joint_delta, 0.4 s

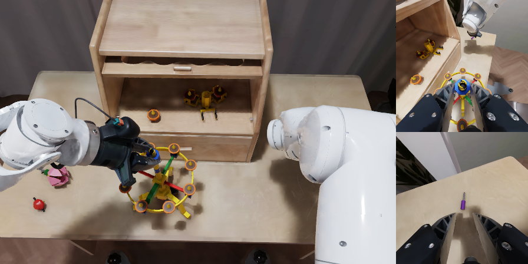R joints 13 -81 -91 -71 -104 -38 -21, 478 -436 57, 10 -67 -74, -95 15 -27, 35. L joints -14 -27 18 -119 -78 39 -20, 394 52 265, 22 -62 -75, -94 -35 1, 27. Camera 94 -45 861, 52 -1 -85, -1 -100 0

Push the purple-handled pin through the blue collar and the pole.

R500500500500500500500501 L513496509502509487507473
